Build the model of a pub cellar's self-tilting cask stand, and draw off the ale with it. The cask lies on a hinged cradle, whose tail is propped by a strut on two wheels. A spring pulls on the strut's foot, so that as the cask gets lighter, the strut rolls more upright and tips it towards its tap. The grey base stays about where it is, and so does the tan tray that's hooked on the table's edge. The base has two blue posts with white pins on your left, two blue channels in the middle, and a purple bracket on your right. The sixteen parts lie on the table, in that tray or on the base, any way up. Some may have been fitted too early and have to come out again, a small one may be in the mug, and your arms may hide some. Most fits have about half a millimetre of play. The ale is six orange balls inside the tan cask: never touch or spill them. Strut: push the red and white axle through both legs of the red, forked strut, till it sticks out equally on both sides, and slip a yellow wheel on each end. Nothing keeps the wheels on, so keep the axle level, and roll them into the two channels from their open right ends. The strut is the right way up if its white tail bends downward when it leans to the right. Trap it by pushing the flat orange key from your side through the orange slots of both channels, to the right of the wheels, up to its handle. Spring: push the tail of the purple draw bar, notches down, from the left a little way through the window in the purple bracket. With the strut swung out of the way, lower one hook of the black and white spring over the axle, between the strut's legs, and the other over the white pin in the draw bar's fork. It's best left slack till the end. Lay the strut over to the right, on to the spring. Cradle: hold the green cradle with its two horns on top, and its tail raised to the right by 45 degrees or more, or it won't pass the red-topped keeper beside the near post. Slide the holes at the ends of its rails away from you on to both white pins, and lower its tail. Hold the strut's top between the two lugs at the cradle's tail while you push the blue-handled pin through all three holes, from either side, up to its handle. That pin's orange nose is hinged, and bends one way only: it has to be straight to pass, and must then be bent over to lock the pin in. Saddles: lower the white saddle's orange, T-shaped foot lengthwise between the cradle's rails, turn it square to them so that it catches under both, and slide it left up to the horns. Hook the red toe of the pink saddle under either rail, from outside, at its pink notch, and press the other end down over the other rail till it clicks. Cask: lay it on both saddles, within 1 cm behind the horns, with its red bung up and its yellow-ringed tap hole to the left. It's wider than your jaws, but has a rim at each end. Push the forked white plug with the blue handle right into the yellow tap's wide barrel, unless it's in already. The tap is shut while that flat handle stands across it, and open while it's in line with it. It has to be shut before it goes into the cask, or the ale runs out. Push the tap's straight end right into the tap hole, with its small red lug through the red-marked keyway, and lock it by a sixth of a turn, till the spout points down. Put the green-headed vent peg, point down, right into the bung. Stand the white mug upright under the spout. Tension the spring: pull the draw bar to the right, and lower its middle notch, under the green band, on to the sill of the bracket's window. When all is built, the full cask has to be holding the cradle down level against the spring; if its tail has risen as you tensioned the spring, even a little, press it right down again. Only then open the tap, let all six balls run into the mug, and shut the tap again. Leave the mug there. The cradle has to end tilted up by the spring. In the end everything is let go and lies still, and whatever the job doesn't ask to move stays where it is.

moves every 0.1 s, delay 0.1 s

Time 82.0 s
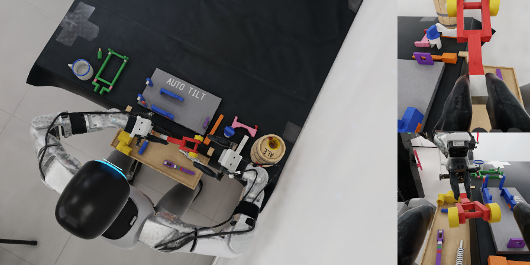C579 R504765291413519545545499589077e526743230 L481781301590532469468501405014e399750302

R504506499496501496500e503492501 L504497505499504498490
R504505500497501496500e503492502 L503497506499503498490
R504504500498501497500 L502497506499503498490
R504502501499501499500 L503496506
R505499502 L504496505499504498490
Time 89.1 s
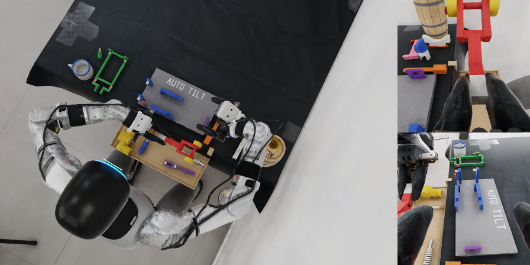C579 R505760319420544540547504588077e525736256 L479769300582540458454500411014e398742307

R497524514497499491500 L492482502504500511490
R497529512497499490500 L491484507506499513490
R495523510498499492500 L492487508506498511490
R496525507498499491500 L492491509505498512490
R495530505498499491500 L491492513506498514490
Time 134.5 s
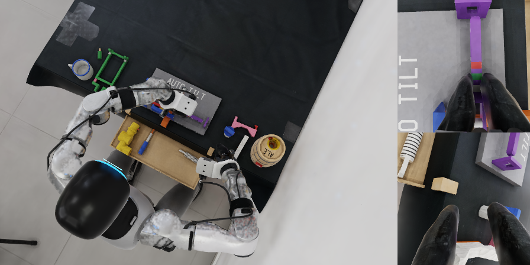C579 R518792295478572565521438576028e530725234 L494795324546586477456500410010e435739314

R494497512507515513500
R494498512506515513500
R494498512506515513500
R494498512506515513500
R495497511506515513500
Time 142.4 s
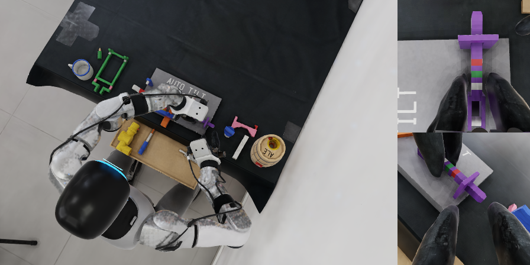C579 R512793308501545589590460519028e528741237 L503796320548585477456500410020e443741310

hold
hold
hold
hold
R494492499497494499507 L497492502
R488484499494489499507 L493484503
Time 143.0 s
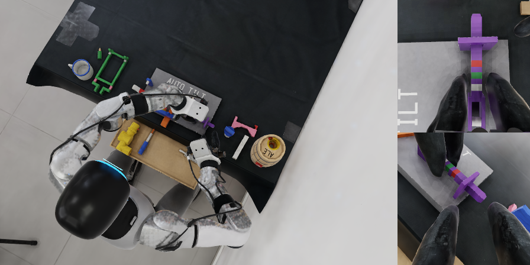C579 R511792308500545589589459520031e528739237 L503796321548585477456501410020e442740311

R484484496491485500500 L491478503
R482492493489484501500 L493476500
R484499490489485500500 L497484499
R486501489488485500500 L500492498
R488504487488486499500 L502497497
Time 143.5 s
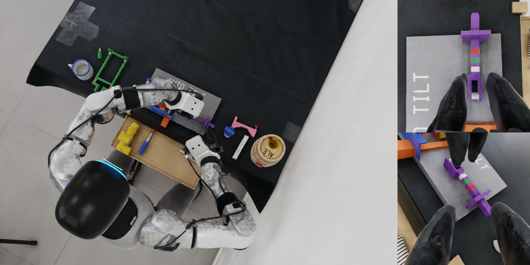C579 R505787306481557580581463545035e530732237 L499789322547586478456501410020e438736314

R491505486487486499500 L502498498
R492508484486487499500 L502497499
R494509484486487499500 L502497499
R496512482486488499500 L501498499
R499514481486488499500 L501499500
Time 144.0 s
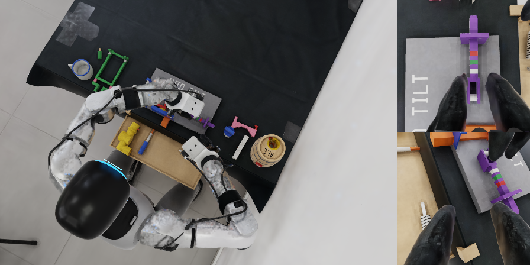C579 R501790300466571562569474567035e530729237 L500788322547585477456500410020e438736314

R503517480485489498500
R504518479484490498500
R504519479485491498500
R504518481487493499500
R505516485489494499500
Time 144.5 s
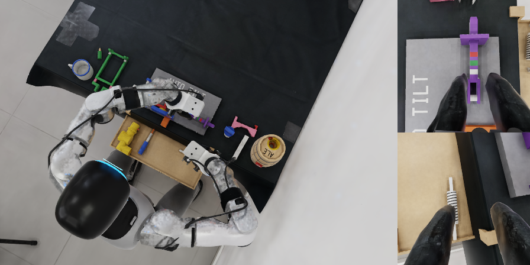C579 R501797292459582540558489581035e530729239 L500788322548585477456500410020e438736314

R505514489492496499500
R504512492494497499500
R504509494496498499500
R503508495497499499500
R503508496
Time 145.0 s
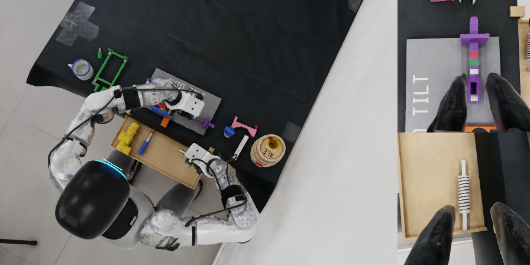C579 R503801289459585532555496583035e530730241 L500788322548585477456501410020e438736314

R502507496498499499500
R502507496498499499500
R502506496497499500500
R502505497
R502504498
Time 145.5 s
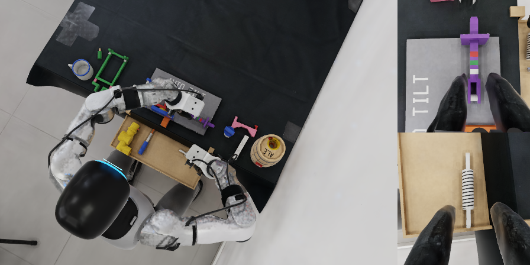C579 R503804287458586529554498584035e530731242 L500788322548585477456501410020e438736314

R501502498
R501502498
R501501498
R501501499
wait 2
R499507501
R498512502
R496514503
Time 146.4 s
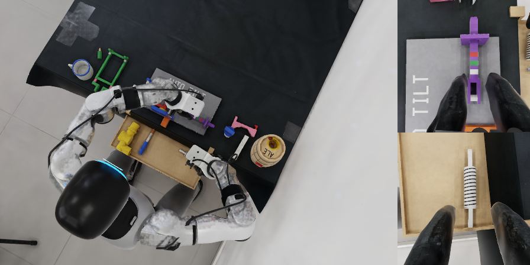C579 R502806287458586527553500585035e529733242 L500788322548585477456501410020e438736314

R498511503
R498509503500500499500
R499506501
R499505501
R500506500
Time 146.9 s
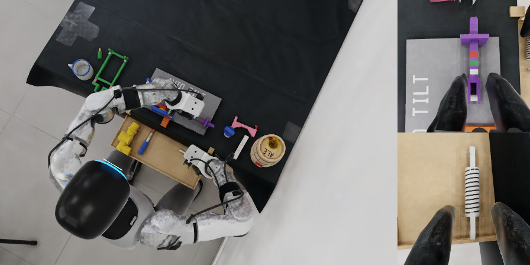C579 R501810288458587527553499585035e529736245 L500788322548585477456501410020e438736314

R498507501
R498507502
R498505502
R499503501500500500465
R500501500500500500465
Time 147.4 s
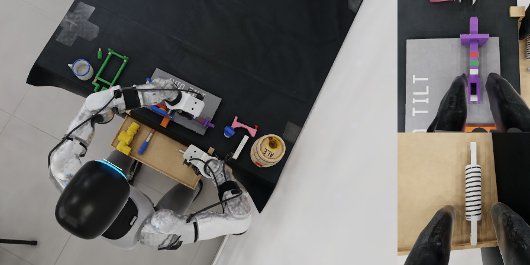C579 R501812288459587527554499584022e528737245 L500788322548585477456501410020e438736314

R499501500500500500479
R499501500500499500487
R499501500500500500487
R499501500500500500487
hold
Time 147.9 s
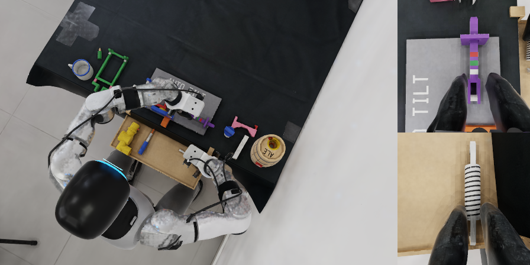C579 R501812288458587527553499585014e528737245 L500788322548585477456501410020e438736314

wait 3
R500495499
R500489499
R500478499
R499469502
R499476502
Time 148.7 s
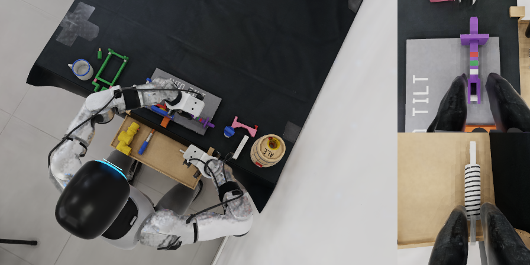C579 R502807288460588527554498584014e529735244 L500788322548585477456501410020e438736314

R497487502
R498495502
R500495503
R500495503
R500496503
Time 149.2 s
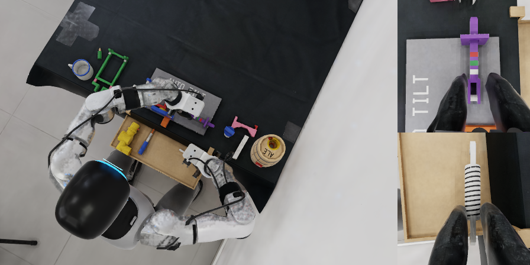C579 R501804288459587527553499585014e530732243 L500788322548585477456501410020e438736314

R500498502
hold
hold
hold
hold
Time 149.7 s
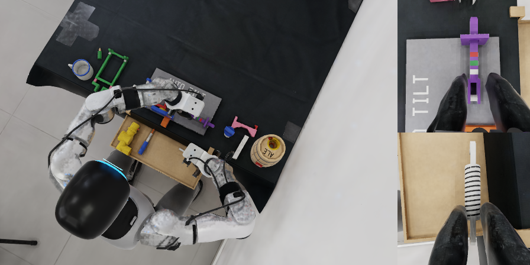C579 R501804288459587528553498585014e530732243 L500788322548585477456501410020e436736315

L495494498502494498500
L490488497504487496500
L486486494504483495500
L487488492504483495500
L487490493505483495500
L487490494505482494500
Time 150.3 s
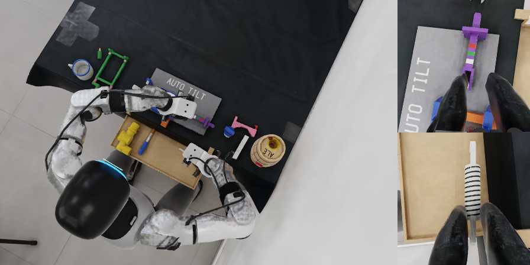C579 R501804288459587528553498585014e530732243 L494784321556583495478509403020e427739315

L487491495505482494500
L486491497506482494500
L486492498507482495500
L486493496506482495500
R502490512 L486494497506483494500
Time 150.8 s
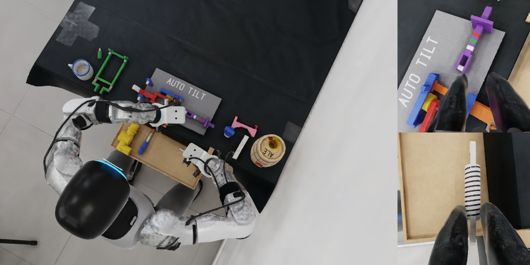C579 R501804288459587528553498585014e530731244 L489783318560578517506517402020e420748311

R503480523500499500490 L485495499506483495500
R503483520 L489496500505489496500
R501484520 L489498498505488497500e494513487
R500483525499499500490 L486501498506486497500e491514485
R499478534500498500490 L485504492504484496500
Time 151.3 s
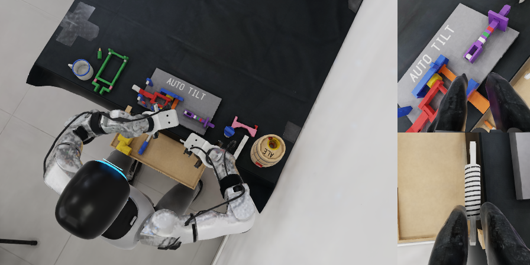C579 R501796298458587527551498586014e529729248 L483782319558572538529525408020e419758303

R498478535499498501490 L486503493505484495500
R500485525 L490501496504489496500
R498486526500499500490 L489504496505489496500e487505489
R497484530 L488508496505487496500e485505487
R497486527500499500490 L490509493503490497500
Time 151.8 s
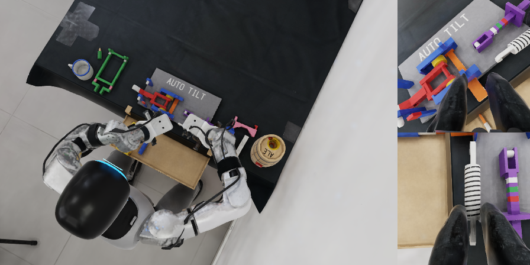C579 R499789310457587524548499588014e526728258 L478784318553566554549528418020e416763296

R496488529500499501490 L496505493502496498500
R493488532500498501490 L499501494
R494489529 L499502494
R493493526501499499490 L498503495
R492498523501499499490 L498503495
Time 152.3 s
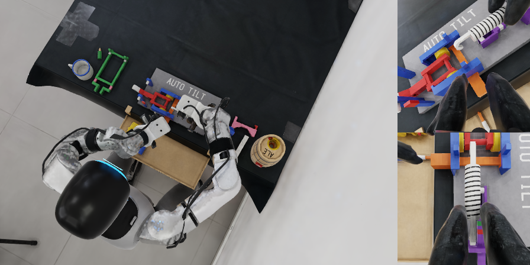C579 R496785321455586522546501589014e519728268 L477784317552563557554528420020e413764294

R490498524 L498503495
R495498518501499499490 L499502495
R496501512 L500501497
R495504507
R494505504501499499490
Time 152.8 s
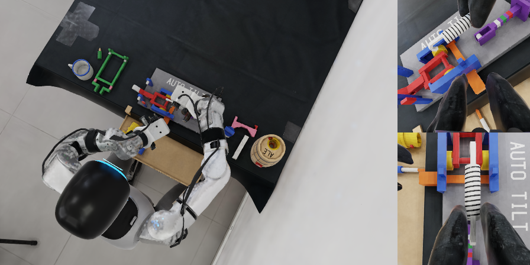C579 R491786327453586521544502590014e514730274 L477785316552564557553528420020e413764293

R495506503
R496505503
R496504502
R497504502501499499490
R496505501
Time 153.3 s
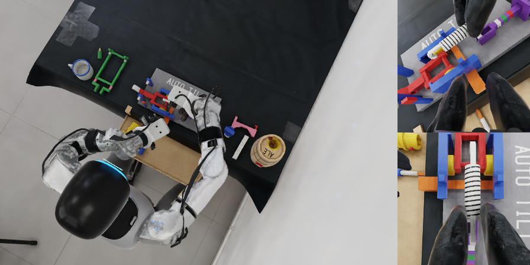C579 R489788327453586521543502590014e512732274 L477785316552564557553529420020e413764293

R495505502
R498503502
R499501502
hold
hold
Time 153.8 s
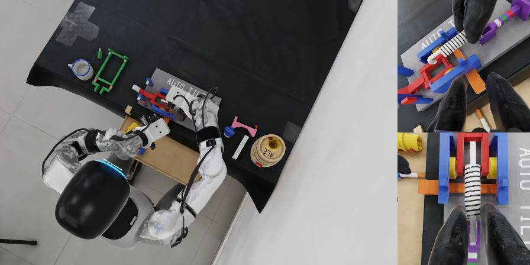C579 R487789327452586520542502590014e512733275 L477785316552564557553529420020e413764293

hold
R501503501
R501505502500499498490
R501507501
R502508501
R503508500500500498490
R501506500
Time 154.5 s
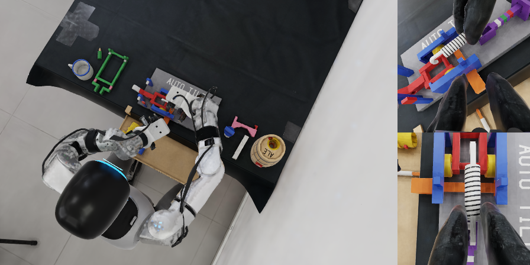C579 R488792328454586521542501591014e510734275 L477785316552564557553529420020e413764293

R501504500
R500502500
hold
hold
hold
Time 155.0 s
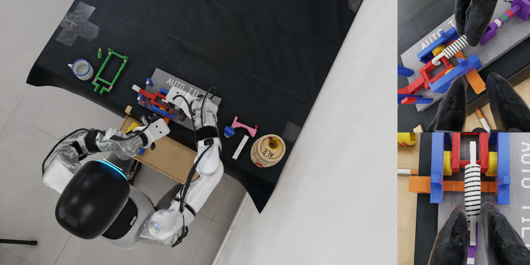C579 R488793328455587520542501591014e510734276 L477785316552564557553529420020e413764293

R500501499
R500501499499500500490
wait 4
R500500499
R500500498499500501490
hold
hold
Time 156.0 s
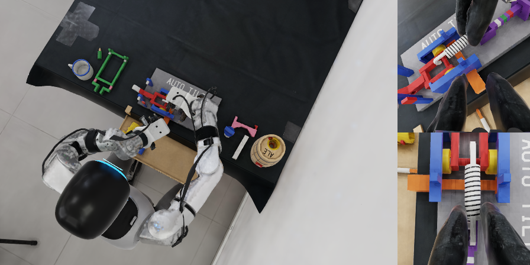C579 R488793328455587520542501591014e510735276 L477785316552564557553529420020e413764293

hold
hold
R500503500
R500505500
R500506501
R499506500
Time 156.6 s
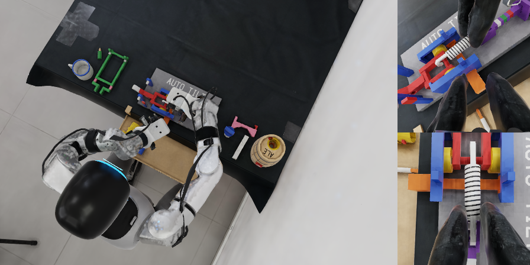C579 R488794328454586520543502590014e509736276 L477785316552564557553529420020e413764293

R499507500
R500507500500500501490
R499504501
hold
hold
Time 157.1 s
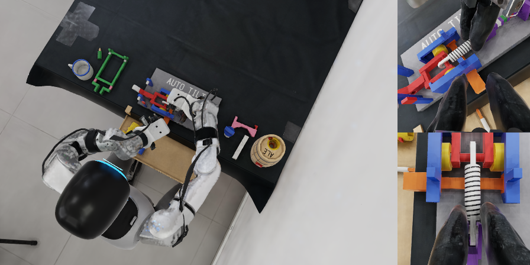C579 R488796328453586520543502590014e508737276 L477785316552564557553529420020e413764293

hold
hold
R500500500500500500514
R500500500500500500512
R500500500500500500509
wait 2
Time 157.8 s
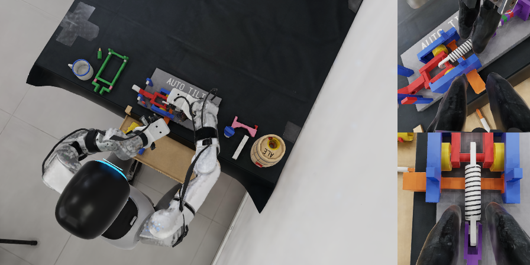C579 R488796328453586520543502590024e510736275 L477785316552564557553529420020e412763295

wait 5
R504489498 L494489507498505502510
R509478496 L489478513496511504510
R513471491500503500500 L485475517494516505506
R512470487501505501500 L484480517493518505500e473456536
R514477481502510503500 L483486518493518505500e468449532
R514483479503513504500 L485487518493518504500
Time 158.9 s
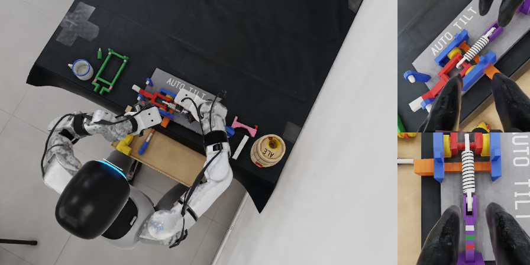C579 R497787323457587524549501587024e518730269 L470777323556572540531527409029e406752304

R515488477504515504500 L488491518492518504500
R515492477504516504500 L486492523494517504500
R516495477504516504500 L486495524495517504500
R516497478504516504500 L485496524496517504500
R517500479504516503500 L485499525496517505500
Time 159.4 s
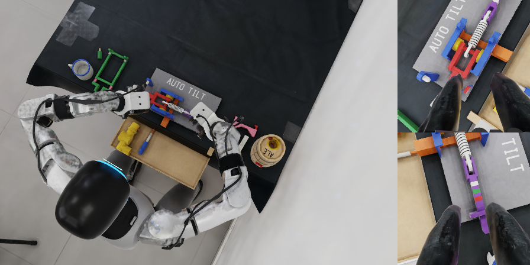C579 R507784313462584539570499572024e527727254 L464775329558580514503515401029e397734309

R518502479505516503500 L482501527496517505500
R518507479505516503500 L481505527496517505500
R518510481505515504500 L479506528497517506500
R510506490504509503500 L486503521499511504500
R504500498503504502500 L486505520499510504500
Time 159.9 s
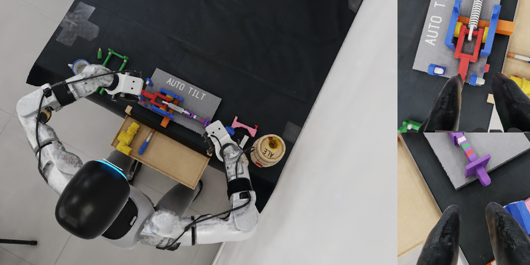C579 R516789303470581550584498554024e530727242 L457779337553584493476506403029e399731311

R499497502 L486506519498510503500
R499498500 L488505521499510503500
L488505518500507502500
R499498500 L490505515500505502500
L492504513500504501500
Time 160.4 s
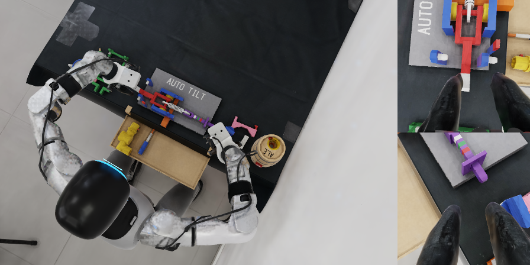C579 R516788303470580551585498553024e530727241 L453783342548586481462500407029e404733314

L494502512501503501500
L495501511501502500500
L495500510
L496499509501501500500
L496498509
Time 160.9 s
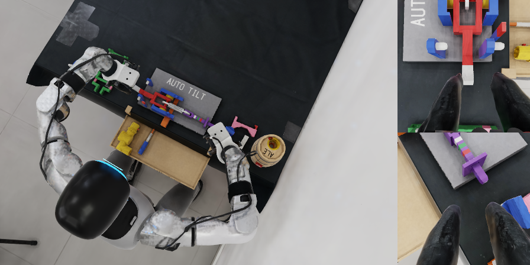C579 R516788303469580552585498553024e530727240 L451786344545586477458499409029e408736315

L497499509501501500500
L497498509
L498496508
L498495507
L500494506
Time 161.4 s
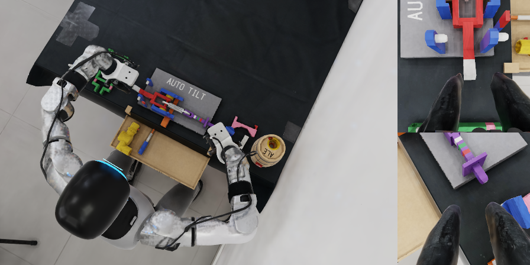C579 R516788303469580552585498553024e530727240 L450788344544587476456498410029e410736315

L500494506
L500494506
L499496505
L499497503
L500497502
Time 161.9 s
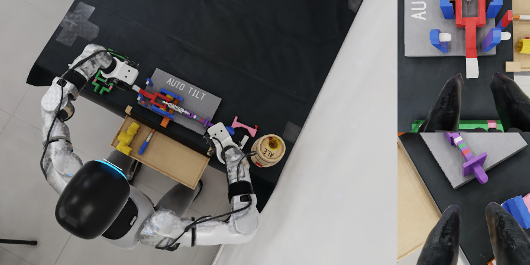C579 R516788303469580552585498553024e530727240 L450787346545587477457499410029e410736315

L500498501
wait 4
L503506499
L505511498
L505515498500501500500
L503515497
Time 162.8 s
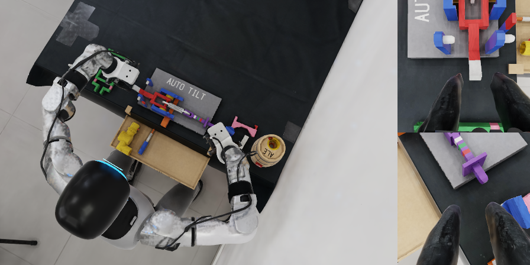C579 R516788303469580552585498553024e530727240 L452788346546586478457500410029e411737315

L501514497
L500509498
L500509497
L500509497
L501510497
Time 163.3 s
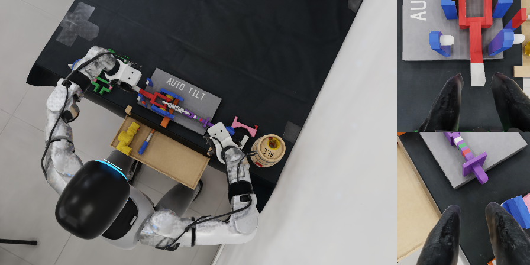C579 R516788303469580552585498553024e530727240 L453791345546586478456500410029e413738315

L501510497
L501509497
L500507497
L499506497500501501495
L499505497500501501495
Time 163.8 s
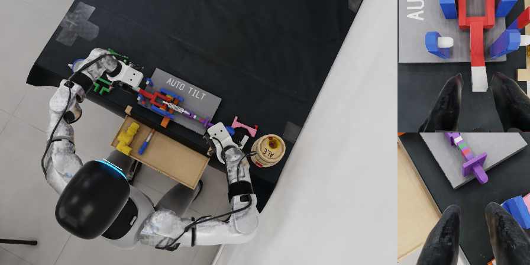C579 R516788303469580552585498553024e530727240 L453793345546586478456500410028e414739315

L499505497499501501495
L499504498499501501495
L498504498499501501495
L499502498500501501495
L501501499500500501495
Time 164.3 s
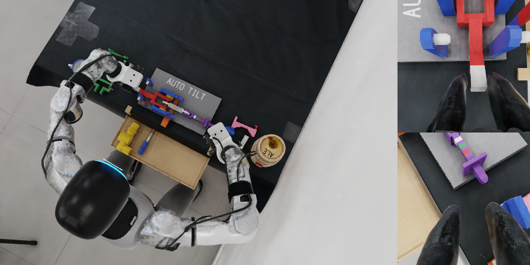C579 R516788303469580552585498553024e530727240 L453794345545586478456500410020e414740315

L501500499500500500495
L499501500500499500495
L500500500500500500495
L500500500500500500495
L499500501500500500495
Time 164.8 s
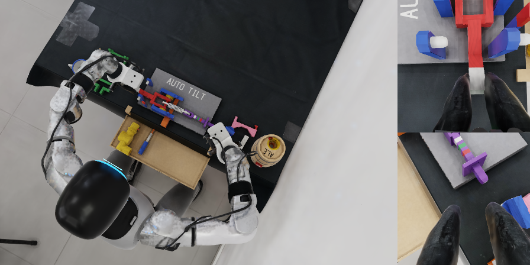C579 R516788303469580552585498553024e530727240 L453794344545587477456500410014e414740315

L500499501500500500495
L500499501500500500508
hold
hold
hold
